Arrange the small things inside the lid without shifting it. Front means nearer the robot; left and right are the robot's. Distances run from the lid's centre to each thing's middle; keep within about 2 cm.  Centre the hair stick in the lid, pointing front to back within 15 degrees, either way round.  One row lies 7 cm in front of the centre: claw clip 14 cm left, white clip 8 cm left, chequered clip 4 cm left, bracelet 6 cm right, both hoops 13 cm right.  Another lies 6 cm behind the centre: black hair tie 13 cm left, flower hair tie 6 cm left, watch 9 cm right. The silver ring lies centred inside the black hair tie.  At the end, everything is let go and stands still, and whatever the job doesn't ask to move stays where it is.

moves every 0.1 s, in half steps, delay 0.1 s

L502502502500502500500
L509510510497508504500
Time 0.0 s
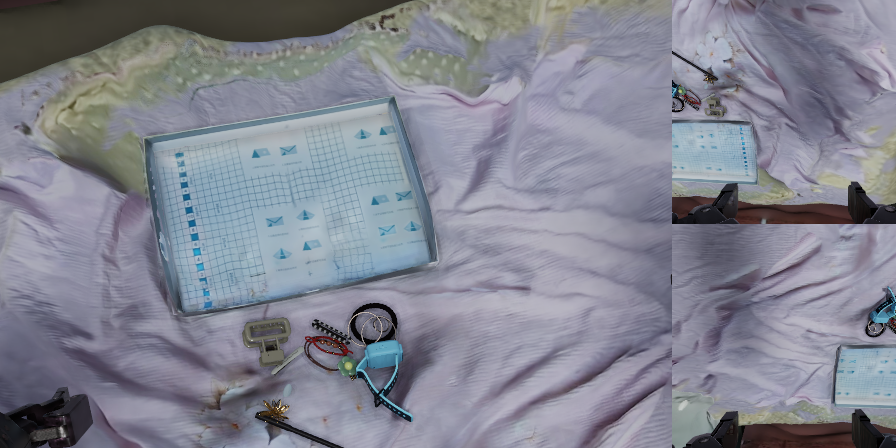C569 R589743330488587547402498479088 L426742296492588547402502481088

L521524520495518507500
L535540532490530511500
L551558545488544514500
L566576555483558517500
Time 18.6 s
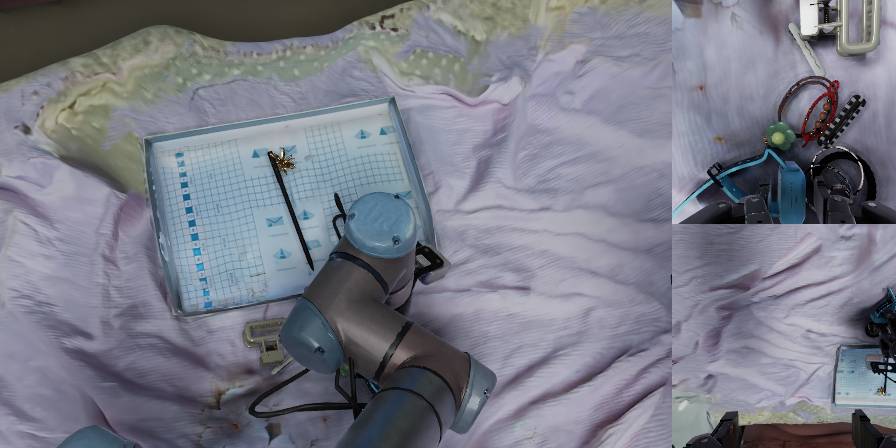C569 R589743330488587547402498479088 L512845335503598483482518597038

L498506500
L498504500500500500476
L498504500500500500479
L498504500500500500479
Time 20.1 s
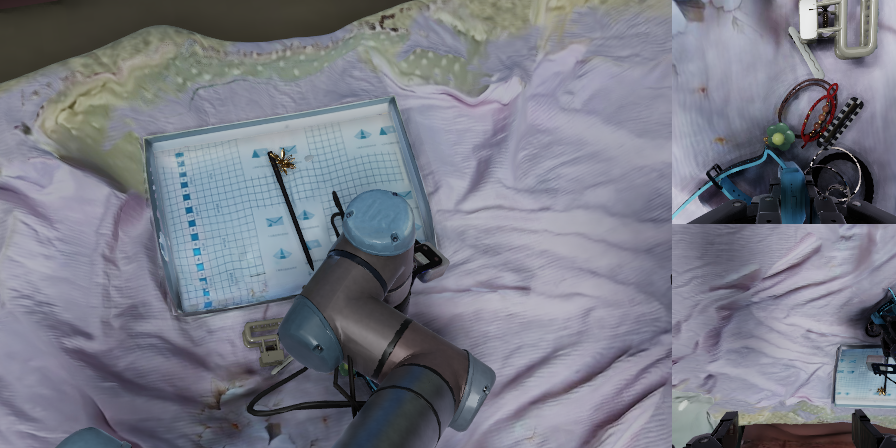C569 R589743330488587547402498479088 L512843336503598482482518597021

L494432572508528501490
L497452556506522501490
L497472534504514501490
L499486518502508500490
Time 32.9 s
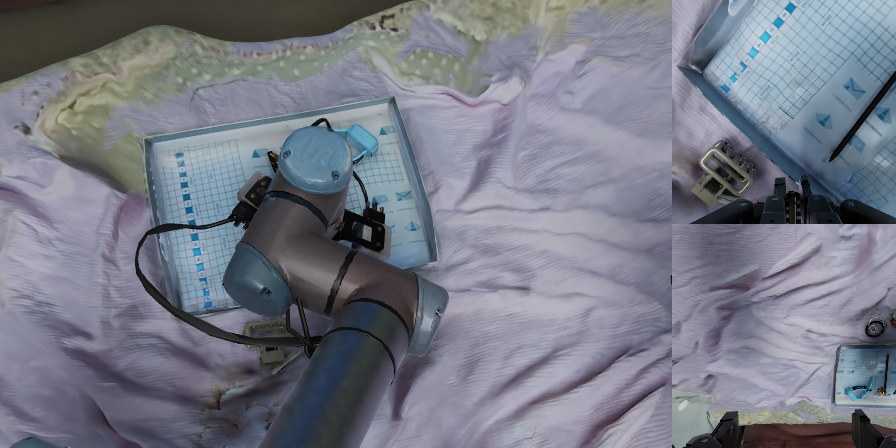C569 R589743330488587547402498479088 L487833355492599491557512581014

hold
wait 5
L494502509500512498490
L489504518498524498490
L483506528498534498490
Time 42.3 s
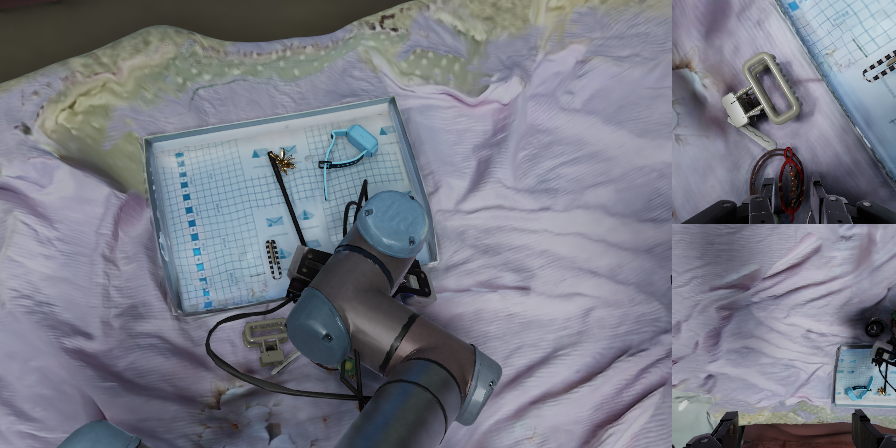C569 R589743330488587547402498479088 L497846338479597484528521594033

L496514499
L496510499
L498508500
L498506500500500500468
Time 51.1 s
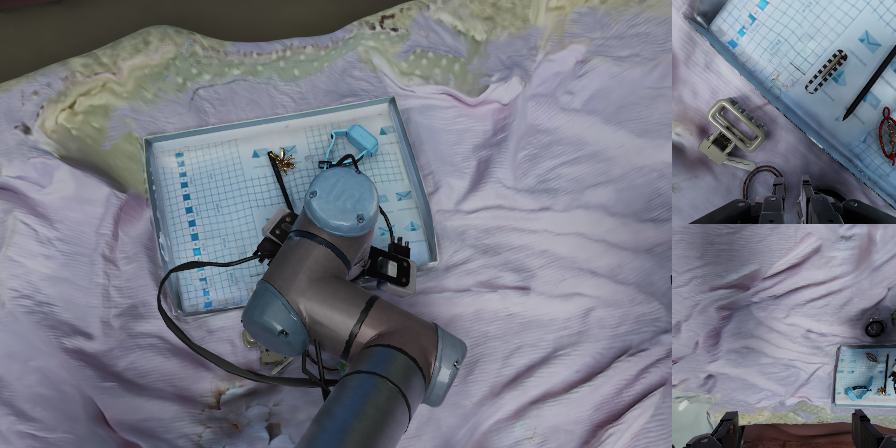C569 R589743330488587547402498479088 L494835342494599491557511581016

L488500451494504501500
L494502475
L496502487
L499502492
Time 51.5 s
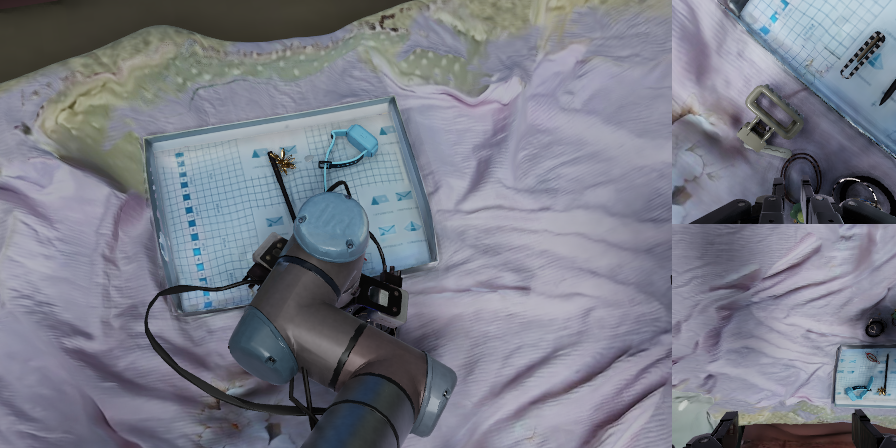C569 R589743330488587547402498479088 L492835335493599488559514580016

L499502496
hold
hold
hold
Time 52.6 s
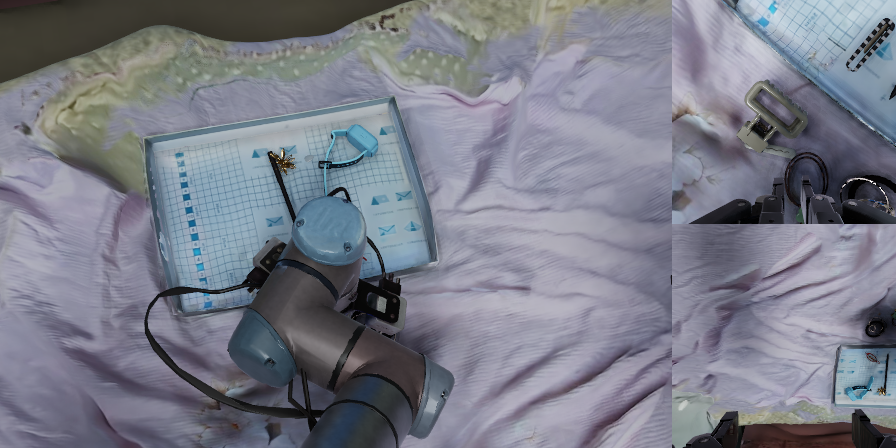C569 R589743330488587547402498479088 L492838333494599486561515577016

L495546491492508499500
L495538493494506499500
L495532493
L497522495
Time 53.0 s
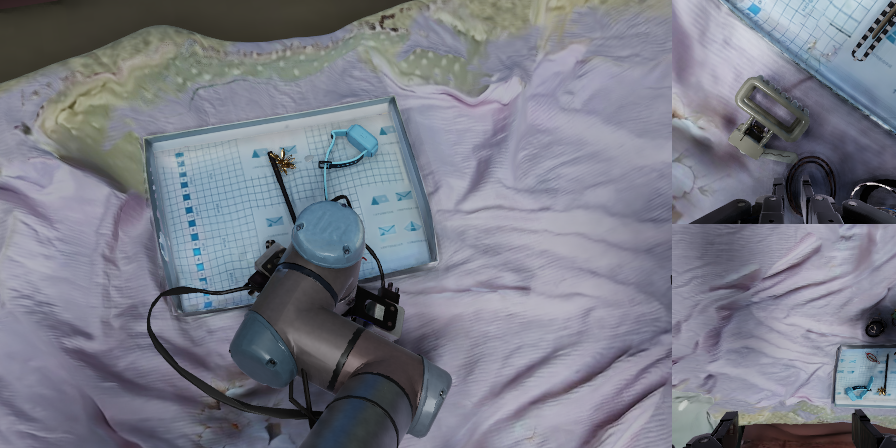C569 R589743330488587547402498479088 L491843332494598483564517575016

L496516497
L498510498
L498506500
L498504500500500500484
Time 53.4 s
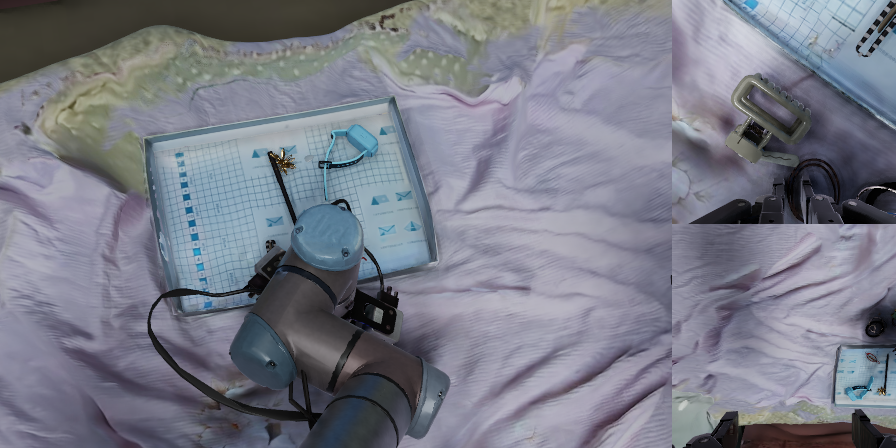C569 R589743330488587547402498479088 L491845332494598482565517574016

L498504500500500500484
L498502500500500500484
hold
L500502500500500500494
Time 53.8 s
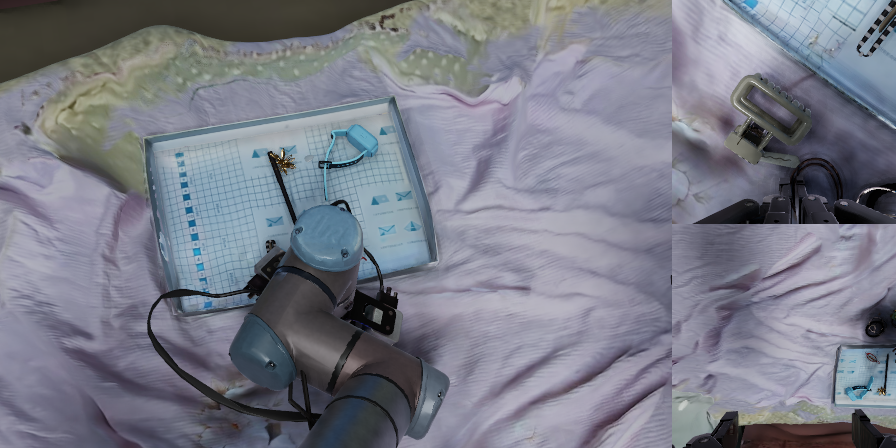C569 R589743330488587547402498479088 L491846332494598482565517574006

L500502500500500500494
L500500500500500500494
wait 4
L500494500
L500486502
L500460510
L499434518500504500494
L497428534505516495494
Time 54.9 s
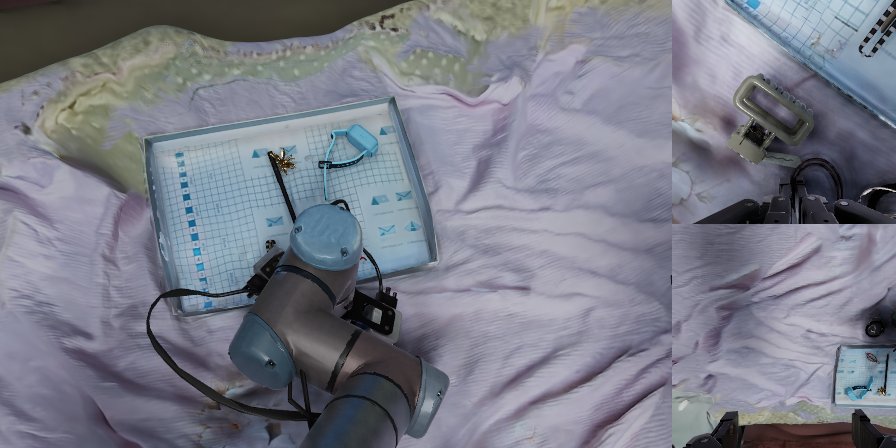C569 R589743330488587547402498479088 L490845332493598482565518574006

L489430543509530493494
L490448537509528493494
L494466527507522495494
L497478518505514497494
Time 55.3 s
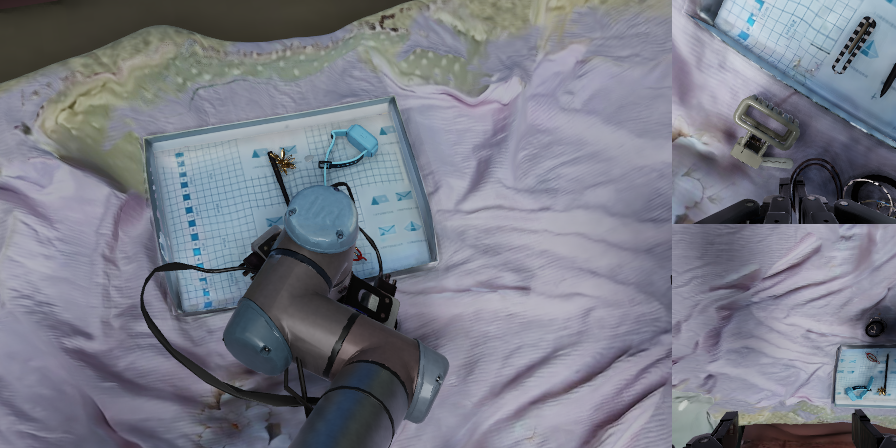C569 R589743330488587547402498479088 L490837336494599485571515568006

L500486510502506498494
L501490506
L501492504
L501494504
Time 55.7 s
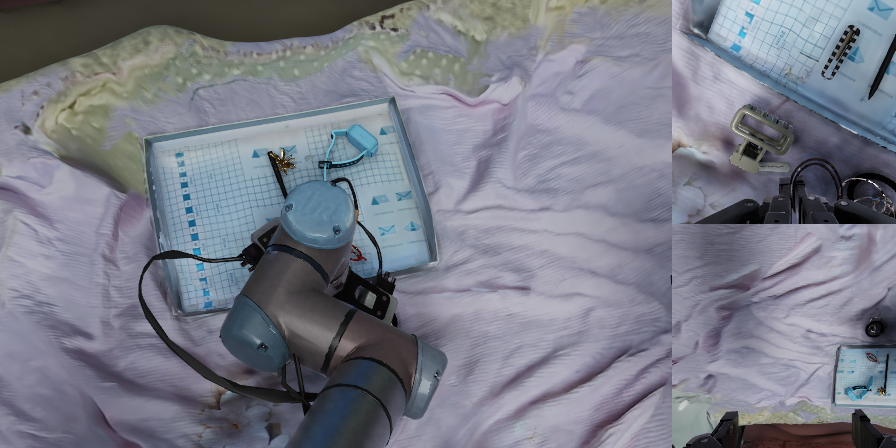C569 R589743330488587547402498479088 L489836337494599486574514565006

L502496502
hold
hold
hold
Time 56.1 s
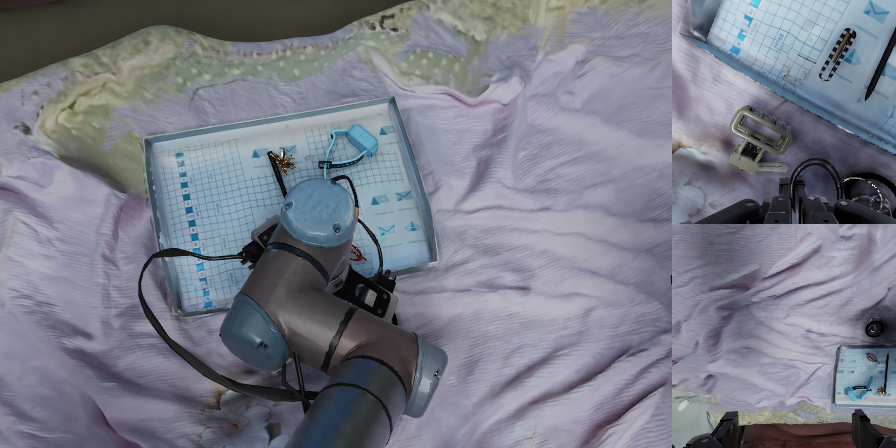C569 R589743330488587547402498479088 L489835338494599486574513565006

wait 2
L498500510500502498494
L493498541501508496494
L486496587503516494494
L472496637504526490494
L452494683506534489494
L430496718508542487494
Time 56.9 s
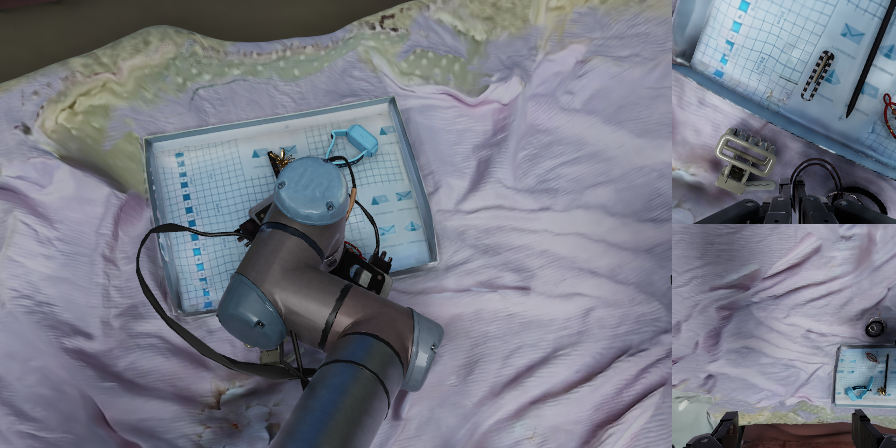C569 R589743330488587547402498479088 L488834347496599488578511561006

L406500738510546487494
L419502685508536491494
L403506683510538491494
L393510673509536493494
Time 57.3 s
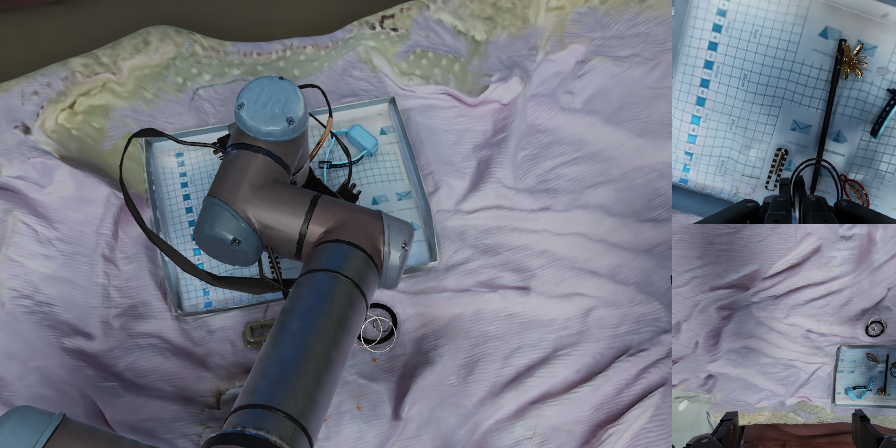C569 R589743330488587547402498479088 L479833373499600492588504547006

L384514667509538493494
L386516650509534495494
L406514614507528497494
L433512574505518497494
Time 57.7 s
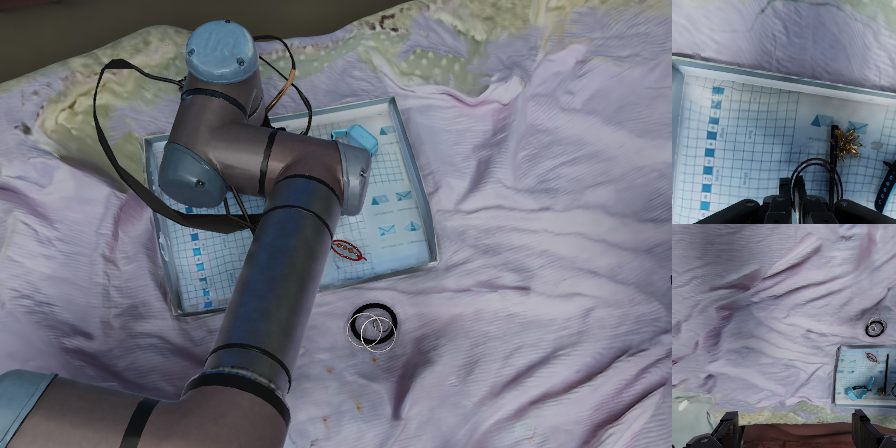C569 R589743330488587547402498479088 L466834393501600496594500534006

L459510542502510498494
L478508521
L488506510
L495506505
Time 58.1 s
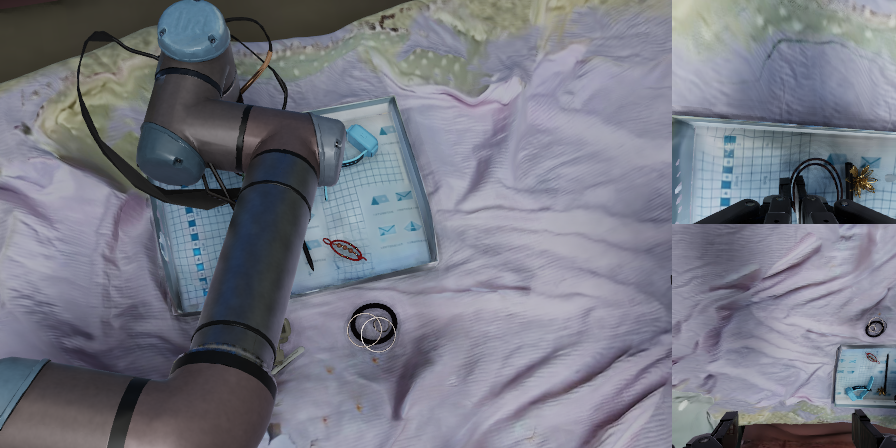C569 R589743330488587547402498479088 L460835400502600497596499528006

L498504502
L498504500
hold
hold
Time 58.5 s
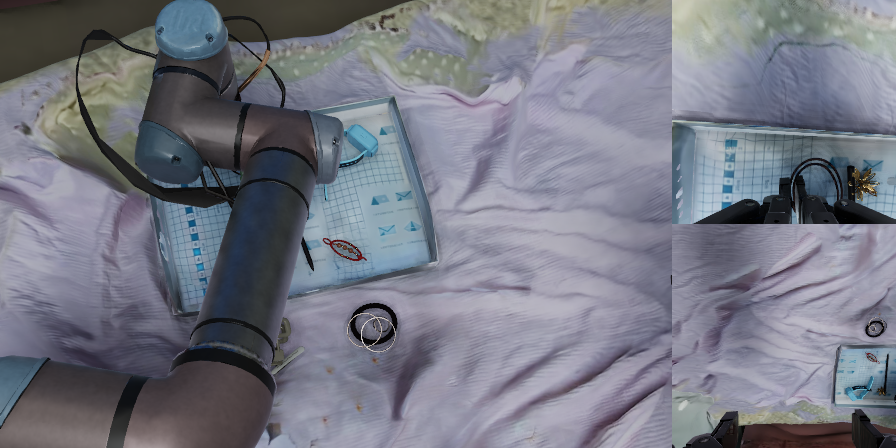C569 R589743330488587547402498479088 L460835400502600497596499528006

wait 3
L502512500502508498494
L502524500505516497494
L502534500507522495494
L502540500507526495494
L502536500505522495494
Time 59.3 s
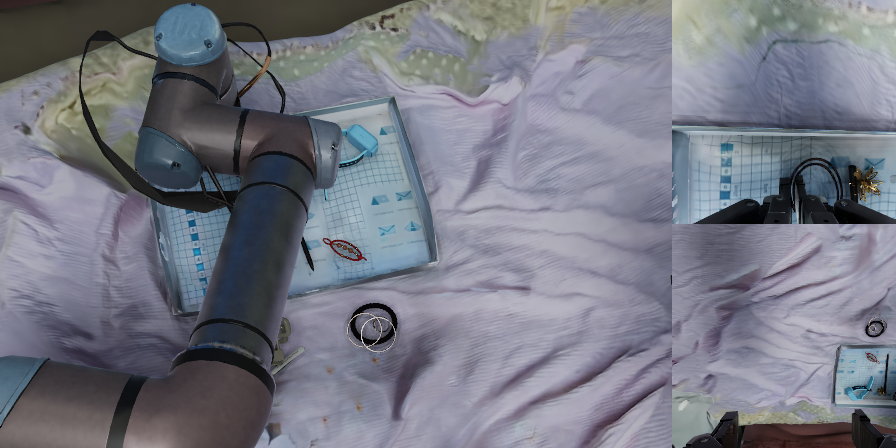C569 R589743330488587547402498479088 L460838400503600499597497523006

L502530500503516496494
L502524500502510498494
L500516500500506498514
L500510500500502500510
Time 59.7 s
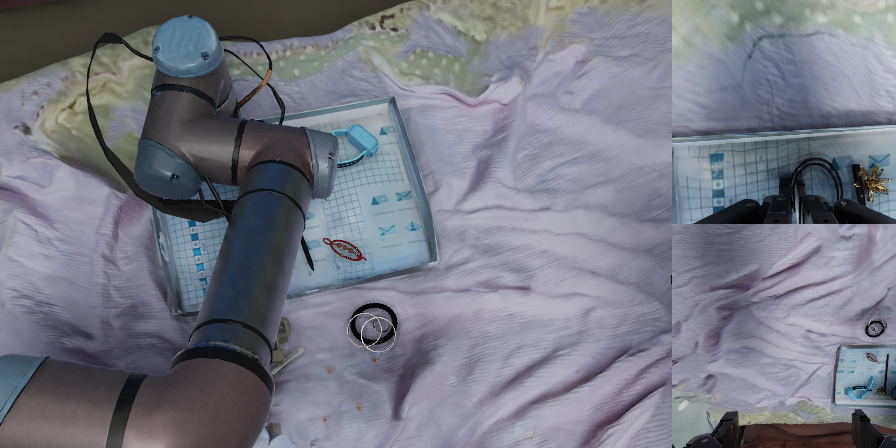C569 R589743330488587547402498479088 L460841400504600500599496515006

L500506500500500500510
L500504500500500500510
hold
hold
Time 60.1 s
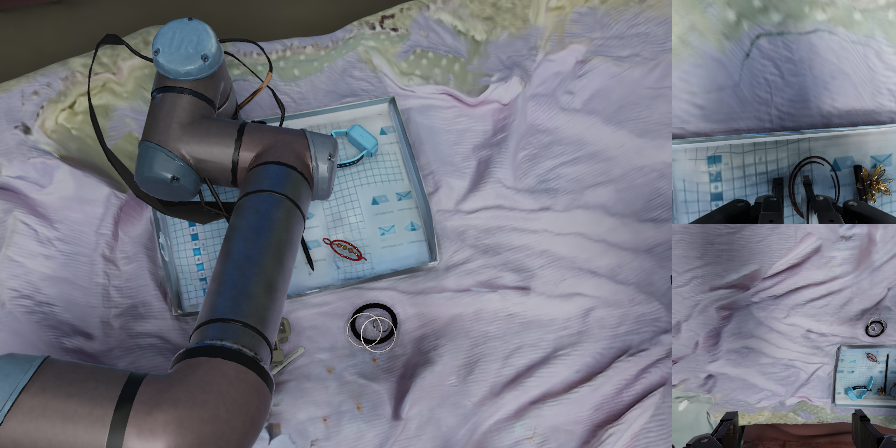C569 R589743330488587547402498479088 L460842400505600500599495515016

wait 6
L498482500
L498466500
L503450482500498502534
L507434467501494504534
L507444469501494504534
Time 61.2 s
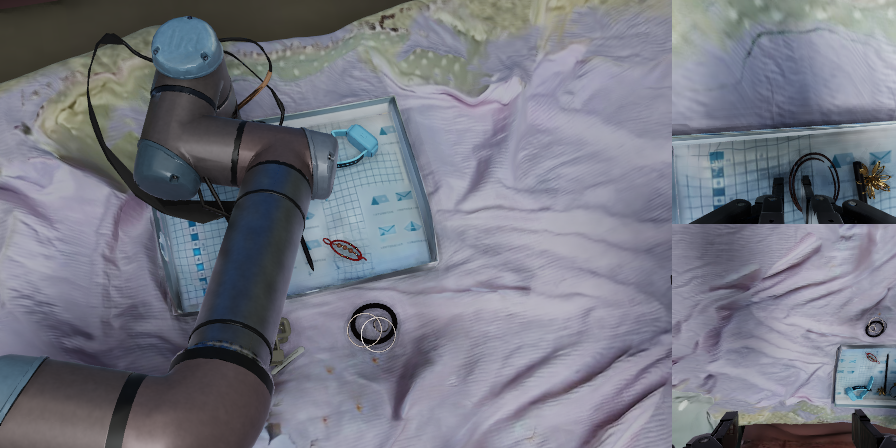C569 R589743330488587547402498479088 L460841400505600499599496515016

L508462473502496502534
L505476485500498502520
L503486492500498500505
L503490496
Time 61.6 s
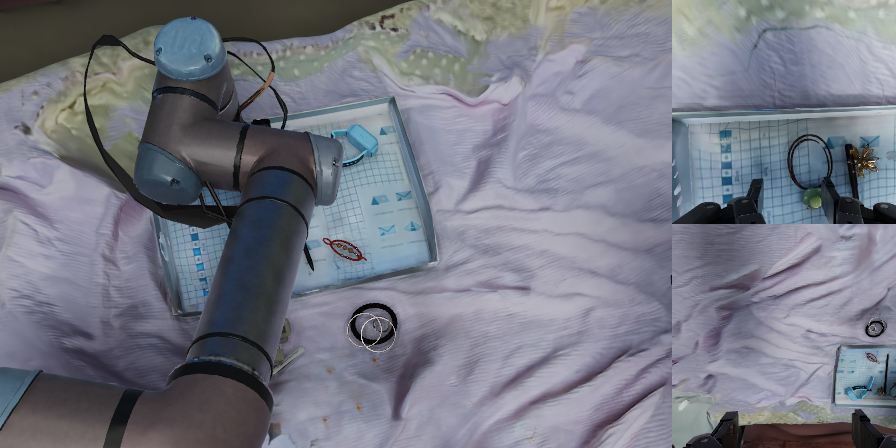C569 R589743330488587547402498479088 L461835396503600500598497517050

L502492498
L502494500
L500496500
hold
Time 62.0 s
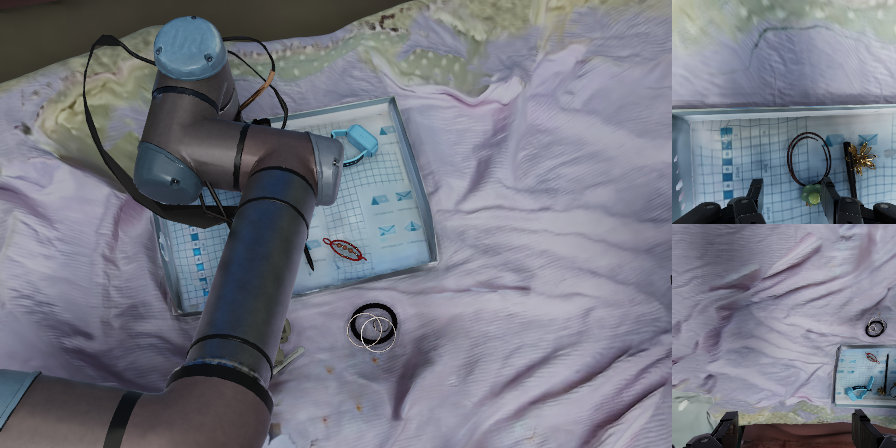C569 R589743330488587547402498479088 L461835396503600500598497518050

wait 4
L503500492
L516494474
L534488443
L554480403
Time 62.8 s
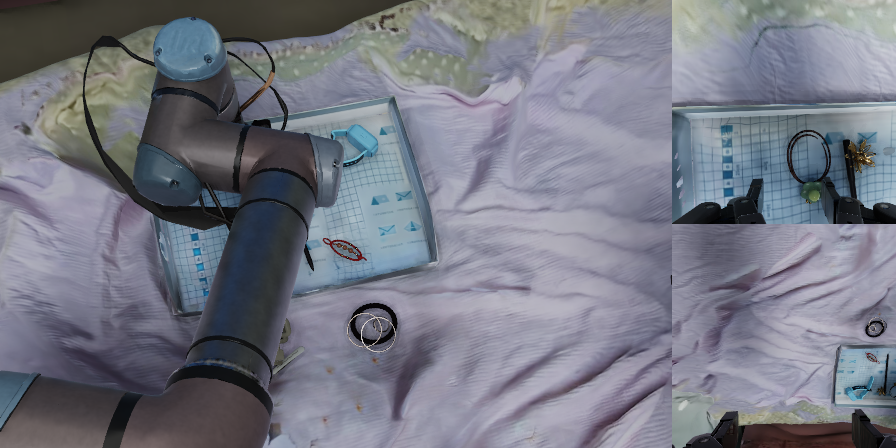C569 R589743330488587547402498479088 L461834394503600500598497518050

L567476365500498502500
L575476328
L574478297499496504500
L567484276
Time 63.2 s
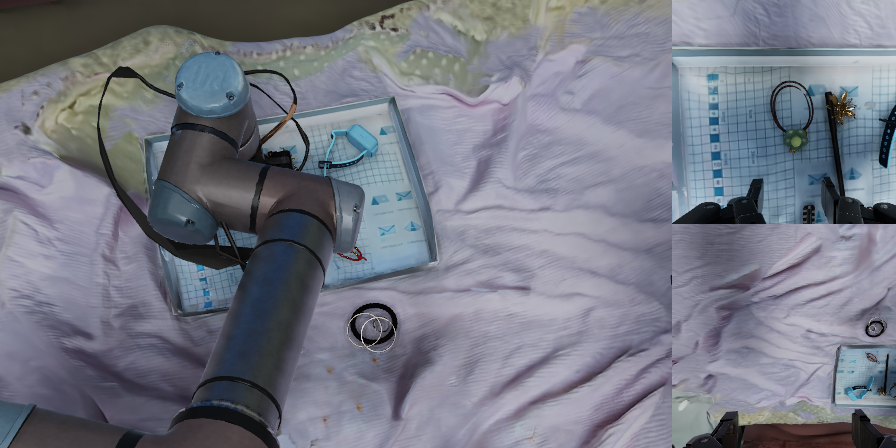C569 R589743330488587547402498479088 L468832383503600500598497518050

L555492264
L542500268502496502500
L527508284
L516512314
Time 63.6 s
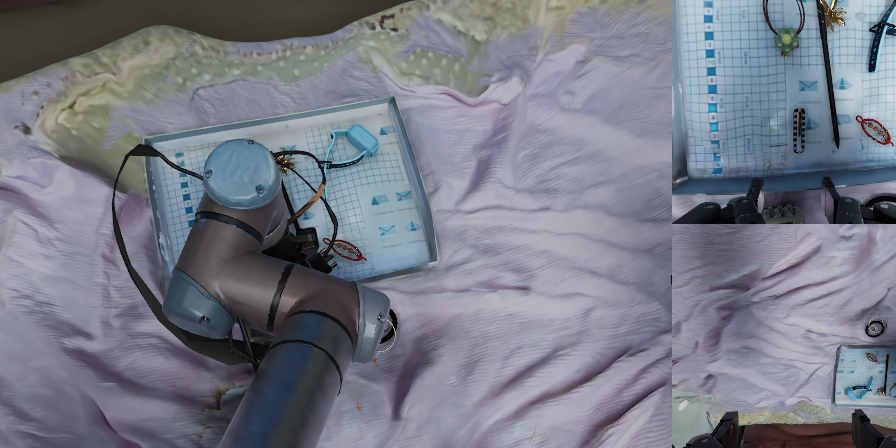C569 R589743330488587547402498479088 L476830356502600499598498519050

L507512359
L503508407
L501506445
L501504472
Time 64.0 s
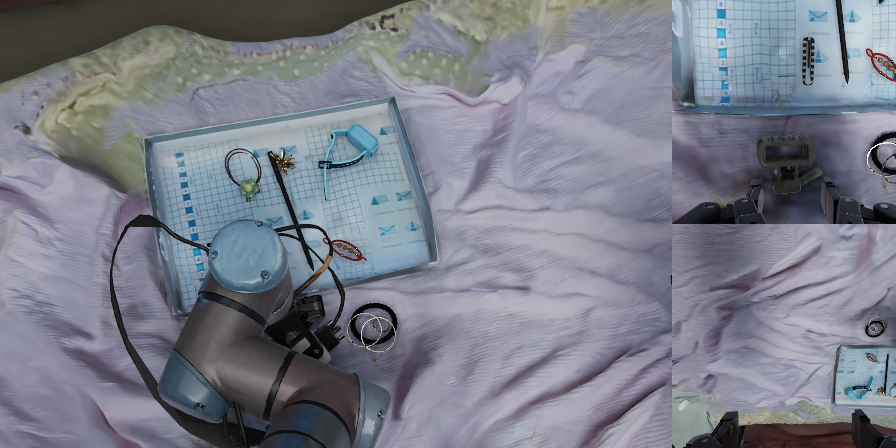C569 R589743330488587547402498479088 L478831334501600500598499520050

L500502488
L501502494
hold
hold
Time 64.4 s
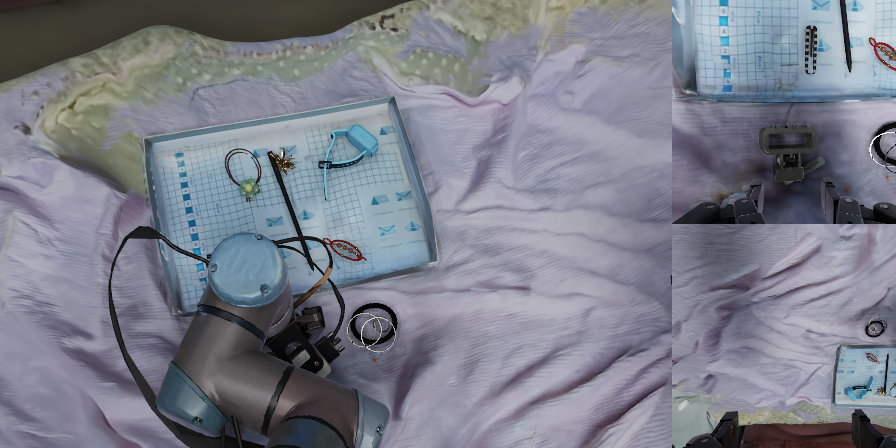C569 R589743330488587547402498479088 L478831332501600500598499520050

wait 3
L500512502498498510500
L500524502495498519500
L502534502494496527500
L502542502494496525500
L500546500494496521500
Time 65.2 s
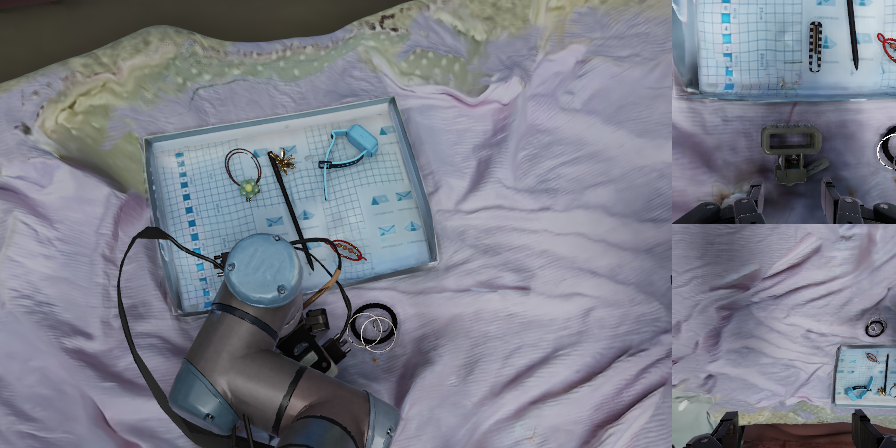C569 R589743330488587547402498479088 L478833332495600499598505521050

L498548500497498518500
L498544500498498514500
L498538500498498510500
L498532500
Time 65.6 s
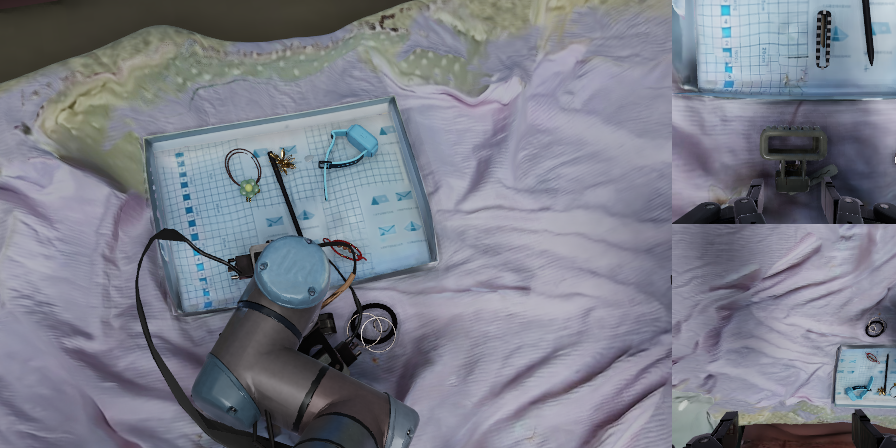C569 R589743330488587547402498479088 L478839332487599497597513522050

L496524499
L498518500
L498512500500500500460
L498508500500500500460
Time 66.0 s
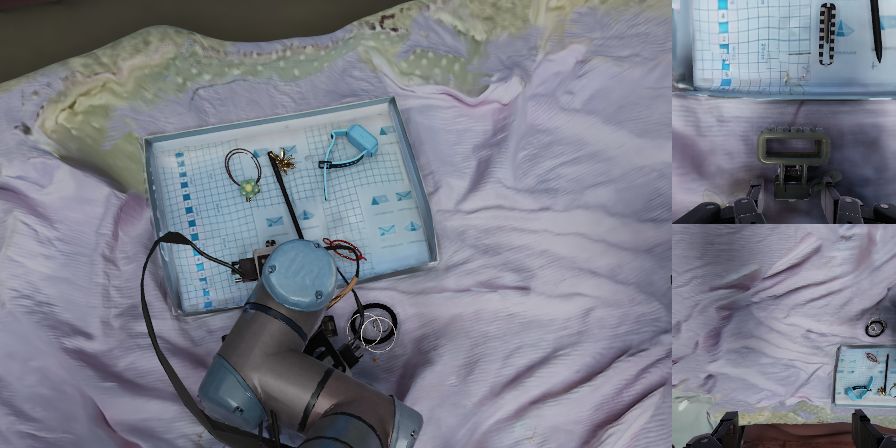C569 R589743330488587547402498479088 L477841332485599497596515523050

L498506500500500500460
L498504498
L498502498498500500462
L498502498498500500462
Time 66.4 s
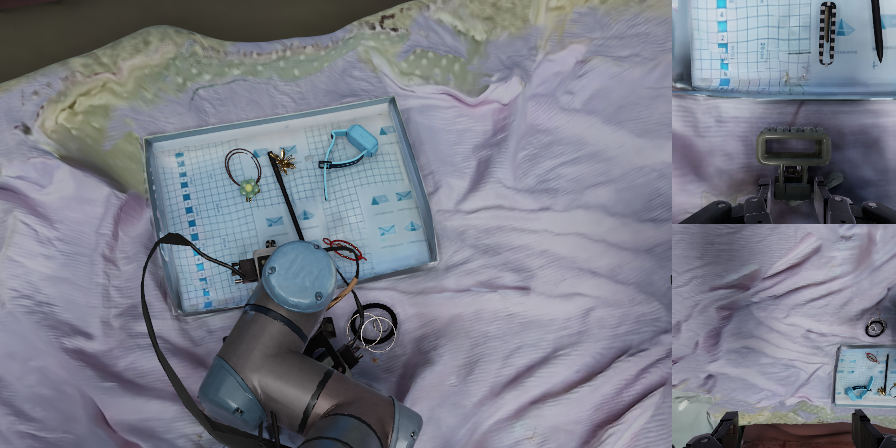C569 R589743330488587547402498479088 L477842332485599497596515523038

L498502500498500500462
L500500500
hold
hold
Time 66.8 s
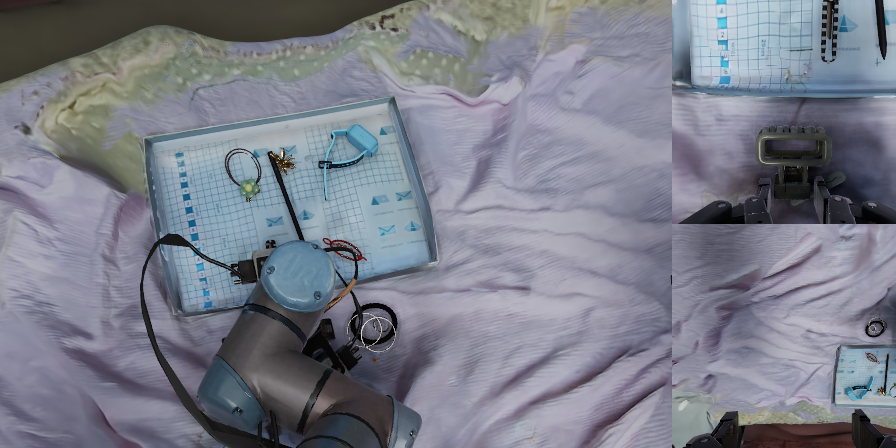C569 R589743330488587547402498479088 L477843331485599496596515523038

hold
L502492502
L504486501
L503460505
L503436507
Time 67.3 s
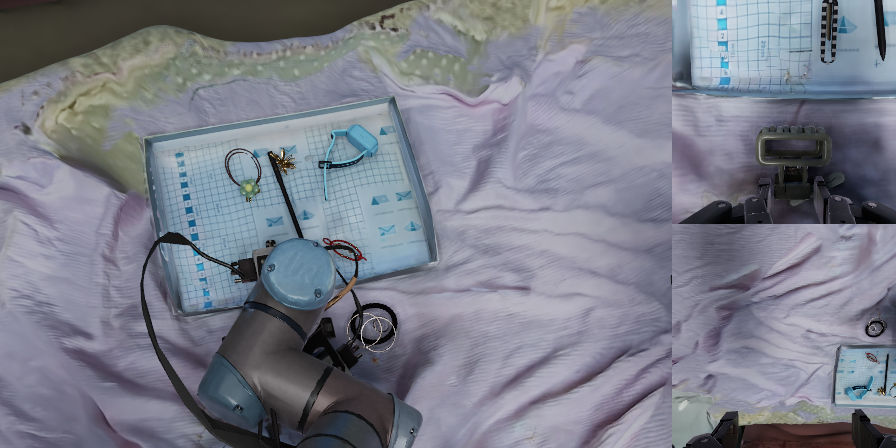C569 R589743330488587547402498479088 L477842332485599496596515523038

L476414535502502498490
L446400560503502496490
L424400579503502494490
L413402587503502494490
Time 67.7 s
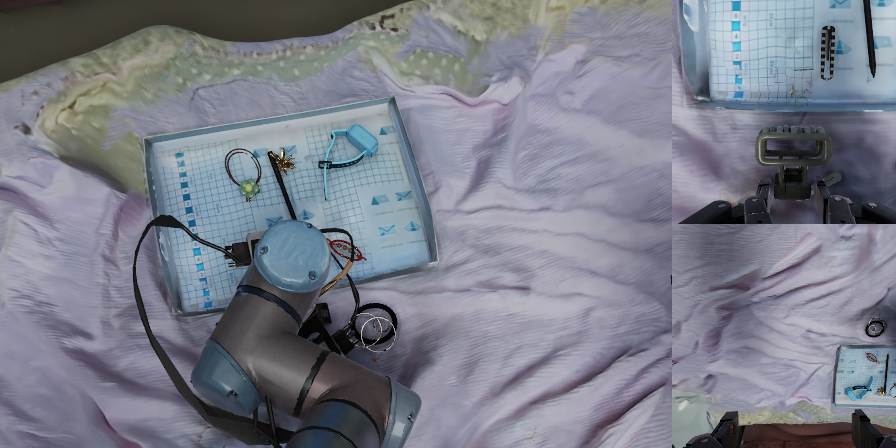C569 R589743330488587547402498479088 L475833335486599496596515522038

L430428568
L452450547
L471472526
L486488512
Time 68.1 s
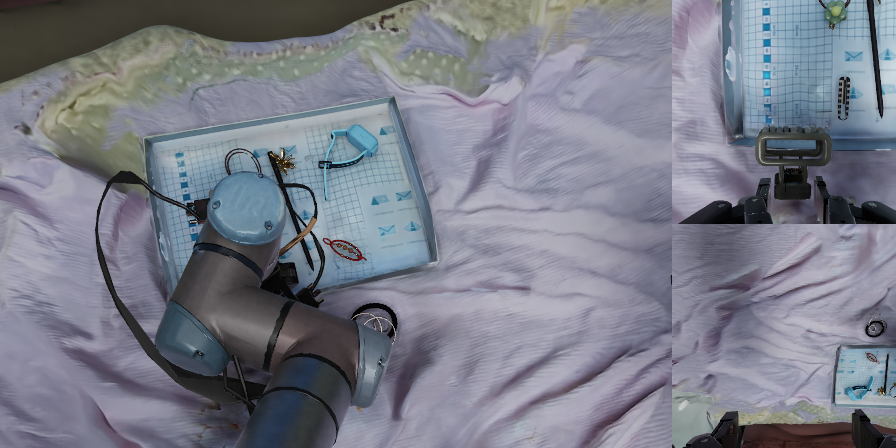C569 R589743330488587547402498479088 L467824343488599497597513522038

L493496505
hold
hold
hold
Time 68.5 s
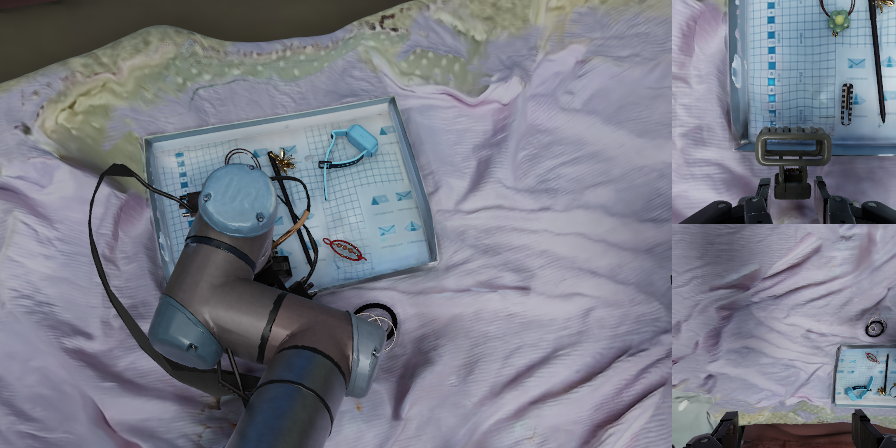C569 R589743330488587547402498479088 L465823345488599498597512522038

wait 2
L495506505
L488514512502500498490
L481520519
L476524524
L473526528503502496490
L471526530
